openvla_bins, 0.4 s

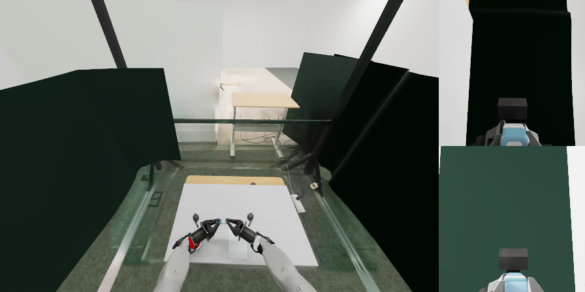R 48 406 794, -82 -35 46, 1 79 62, 13. L -6 408 792, 81 -36 46, -1 -79 -61, 14. Base. Camera 951, -1 -79 -62

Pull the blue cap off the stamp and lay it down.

147 130 128 131 128 119 0 130 133 128 129 128 136 0 128 128 128
